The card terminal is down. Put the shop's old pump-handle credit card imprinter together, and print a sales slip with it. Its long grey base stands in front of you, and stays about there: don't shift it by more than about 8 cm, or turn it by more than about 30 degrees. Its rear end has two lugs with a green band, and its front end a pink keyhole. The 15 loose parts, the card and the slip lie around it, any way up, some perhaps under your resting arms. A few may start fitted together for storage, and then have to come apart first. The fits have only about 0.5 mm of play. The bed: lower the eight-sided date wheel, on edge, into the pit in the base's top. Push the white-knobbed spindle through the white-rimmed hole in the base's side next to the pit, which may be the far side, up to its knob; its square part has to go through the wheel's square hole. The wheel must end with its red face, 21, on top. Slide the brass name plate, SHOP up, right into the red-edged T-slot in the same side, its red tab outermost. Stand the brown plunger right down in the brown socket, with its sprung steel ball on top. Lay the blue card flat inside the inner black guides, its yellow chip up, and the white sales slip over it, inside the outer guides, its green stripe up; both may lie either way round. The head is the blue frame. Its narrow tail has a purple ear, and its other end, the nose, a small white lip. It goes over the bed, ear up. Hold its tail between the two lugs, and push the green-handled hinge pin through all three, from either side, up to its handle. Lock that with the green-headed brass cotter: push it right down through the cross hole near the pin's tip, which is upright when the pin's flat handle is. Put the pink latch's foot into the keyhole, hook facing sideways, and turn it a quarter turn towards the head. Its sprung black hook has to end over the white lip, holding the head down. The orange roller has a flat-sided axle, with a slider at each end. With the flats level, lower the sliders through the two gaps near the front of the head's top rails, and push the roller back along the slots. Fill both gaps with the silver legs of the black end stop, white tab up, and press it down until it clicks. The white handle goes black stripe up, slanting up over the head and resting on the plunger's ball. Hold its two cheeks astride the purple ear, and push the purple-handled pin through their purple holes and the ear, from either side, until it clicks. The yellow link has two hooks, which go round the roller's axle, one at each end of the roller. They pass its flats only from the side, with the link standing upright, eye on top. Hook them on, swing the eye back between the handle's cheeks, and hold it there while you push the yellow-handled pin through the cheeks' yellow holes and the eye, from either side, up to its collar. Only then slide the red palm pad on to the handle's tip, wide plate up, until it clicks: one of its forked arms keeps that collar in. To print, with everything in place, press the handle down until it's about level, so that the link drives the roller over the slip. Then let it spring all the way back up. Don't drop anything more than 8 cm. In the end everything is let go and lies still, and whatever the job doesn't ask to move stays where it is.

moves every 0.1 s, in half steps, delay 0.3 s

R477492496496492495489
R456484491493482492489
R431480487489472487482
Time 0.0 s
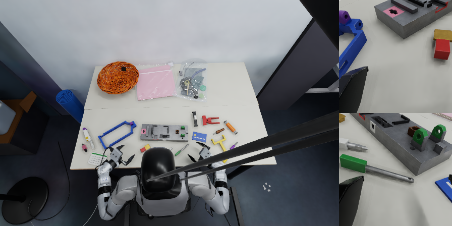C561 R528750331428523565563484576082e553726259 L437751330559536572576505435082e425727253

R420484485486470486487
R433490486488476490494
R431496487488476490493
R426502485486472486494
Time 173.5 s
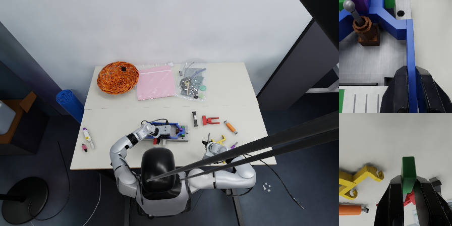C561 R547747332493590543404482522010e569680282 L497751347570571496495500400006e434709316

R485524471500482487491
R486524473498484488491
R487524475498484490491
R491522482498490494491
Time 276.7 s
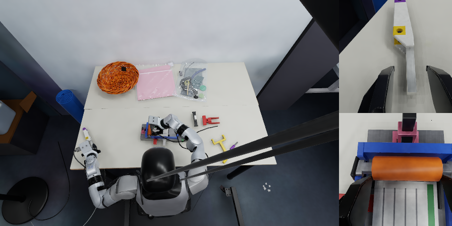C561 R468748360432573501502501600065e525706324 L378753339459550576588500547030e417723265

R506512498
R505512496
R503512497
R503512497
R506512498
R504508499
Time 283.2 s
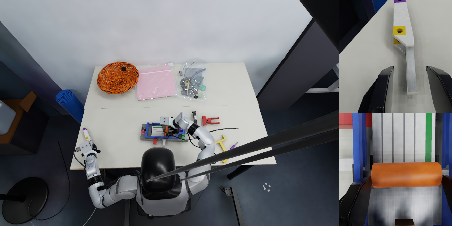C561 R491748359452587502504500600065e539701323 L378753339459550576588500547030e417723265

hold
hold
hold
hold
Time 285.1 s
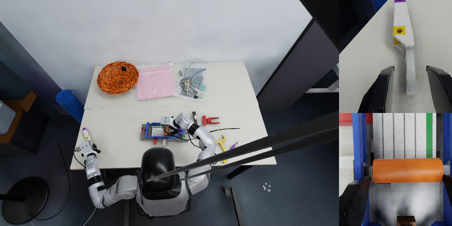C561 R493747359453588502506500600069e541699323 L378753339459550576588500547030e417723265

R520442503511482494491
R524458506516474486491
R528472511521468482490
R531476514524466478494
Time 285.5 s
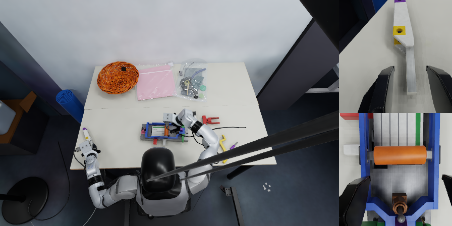C561 R497737359455589503502497600066e543694323 L378753339459550576588500547030e417723265

R533480513524466478494
R533480513524466478500
R531484514524468478495
R531486514524468478500
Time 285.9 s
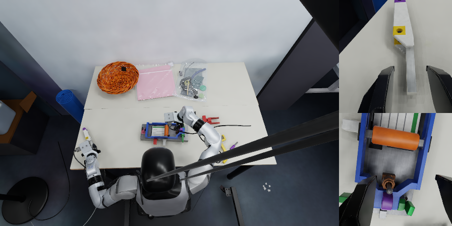C561 R502733362466594508482486597054e544690322 L378753339459550576588500547030e417723265

R531488514524466478493
R532488516524466478494e511474490
R530490517524466478494e509474490
R531496514522468479500
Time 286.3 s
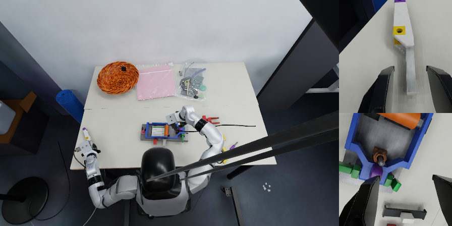C561 R509731364478596516458476588047e546686321 L378753339459550576588500547030e417723265

R530502512521468477495
R531498514524468478500
R530498517524466478495
R530498517524466478500
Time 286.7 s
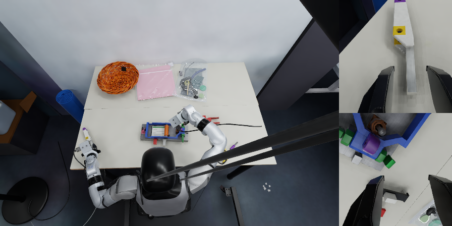C561 R514731366486596524441472576041e548684319 L378753339459550576588500547030e417723265

R530502517524466478500
R532506516524468478500
R531510514521468477500
R531512514521468477500
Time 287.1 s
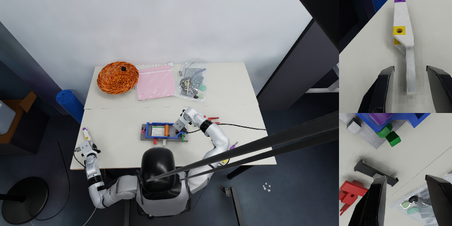C561 R519731369493593536423472558037e551683317 L378753339459550576588500547030e417723265

R532514516523468476500
R533516515524468478500
R533518515524468478500
R532518516523468476500
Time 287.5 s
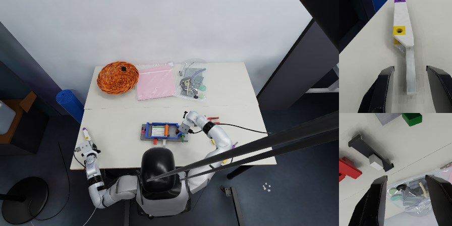C561 R525734371497588548411477538037e553684315 L378753339459550576588500547030e417723265

R532522516523468476500
R531522514521470477500
R523514511515480484500
R519510510513484489500
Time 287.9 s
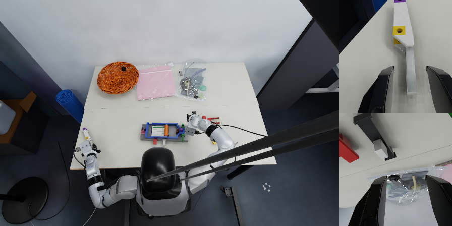C561 R530738374498581559402485516037e556685313 L378753339459550576588500547030e417723265

R519510510512488491500
R521512509511488490500
R516508509512490491500
R516508509510494492500
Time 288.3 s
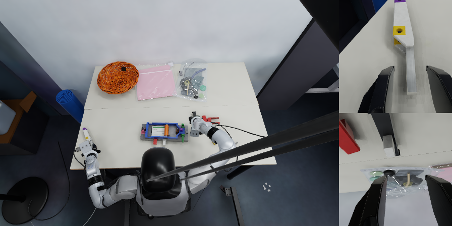C561 R534742375496576565400493502037e557686312 L378753339459550576588500547030e417723265

R515508507508494493500
R514508508506494493500
R513508506507496495500
R511504507
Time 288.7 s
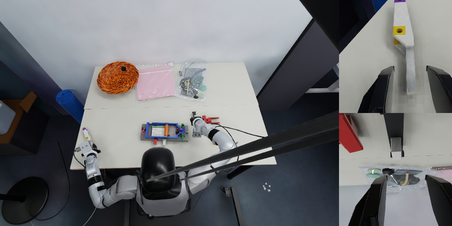C561 R535744376496573569400498496037e558688312 L378753339459550576588500547030e417723265

R508500504
R505498502
R505498502
R505498502
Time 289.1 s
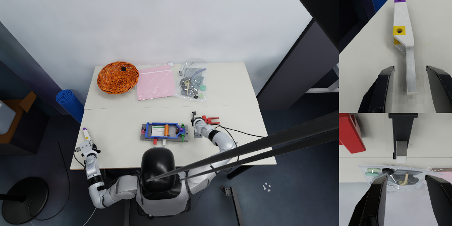C561 R536745377495571570400500494037e558688312 L378753339459550576588500547030e417723265

R505498502
R505498502
R504500500
hold
hold
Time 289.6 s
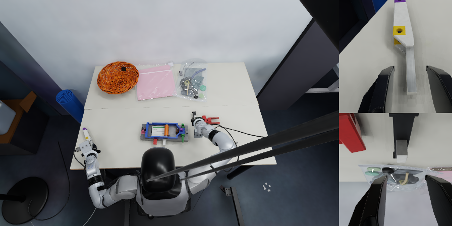C561 R536745377496571570400500494037e558688312 L378753339459550576588500547030e417723265

R501496502
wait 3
R500516511
R499528522500498500500
R502530523
R505526519
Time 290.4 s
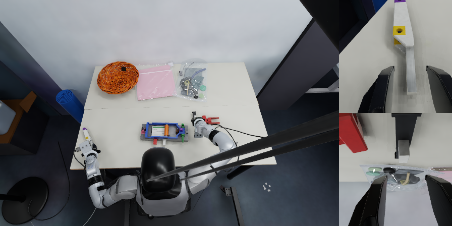C561 R537746377496571570400499494037e557689312 L378753339459550576588500547030e417723265

R506524515
R505522513
R505514509
R503512508
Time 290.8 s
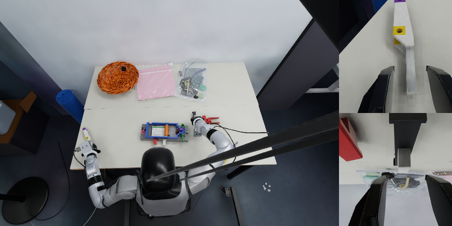C561 R536750381495571571400499494037e555692315 L378753339459550576588500547030e417723265

R501514508
R501518508
R503518509
R505514507
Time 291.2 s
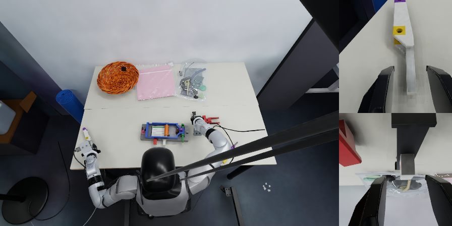C561 R536753383495570571400499494037e553694316 L378753339459550576588500547030e417723265

R503510503
R504506499
R500506496499498496464
R500506496499498496464
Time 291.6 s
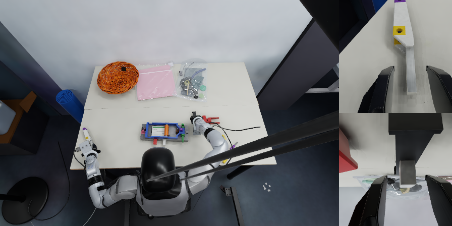C561 R537754385495570571400499494037e552696317 L378753339459550576588500547030e417723265

R500506496497498499480
R500504496497500499489
R501504497497500499489
R501504497497500499489
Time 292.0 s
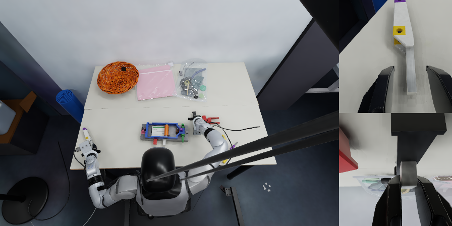C561 R536754385495570571400499493012e552696317 L378753339459550576588500547030e417723265

R501504497
R501504497
R499504498
hold
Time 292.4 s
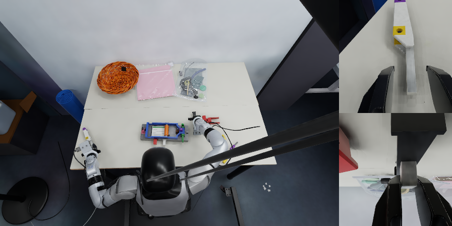C561 R536754385495570571400500493012e552695317 L378753339459550576588500547030e417723265

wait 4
R499478496
R496454495
R471424490
R445406490504502505490
R418404481502502506490
R406408475502502506490
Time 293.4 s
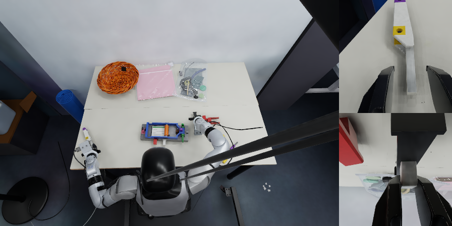C561 R537748383498572570400503494012e552691317 L378753339459550576588500547030e417723265

R397412470502502506490
R394418467502502506490
R397436470502502506490
R410448476503504508490e465496521
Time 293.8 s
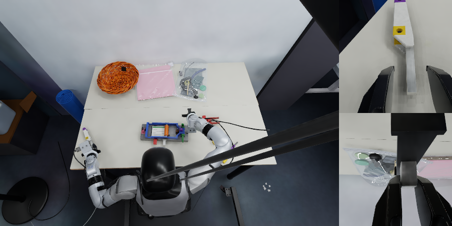C561 R523733379499571570400503495012e551684317 L378753339459550576588500547030e417723265

R420454479503506508490e465500519
R445460488505504509490
R444468487505504507490
R432472484505504507490
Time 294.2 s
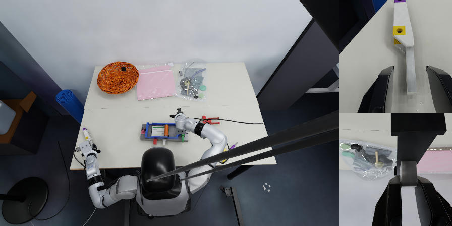C561 R507725374500572569400503496012e545682320 L378753339459550576588500547030e417723265

R414472481505502507490
R446476488505504507490
R450482491505506507490
R438490487503506508490
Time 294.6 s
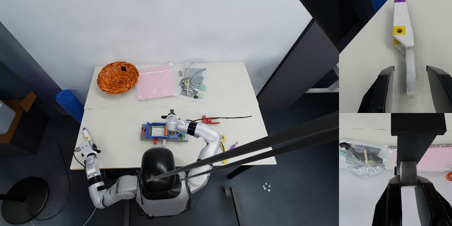C561 R495723370500572569400503496012e538682323 L378753339459550576588500547030e417723265

R417494482503506509490
R450490491503508509490e451482501
R452496492505508507490e451482499
R446512488502508506490
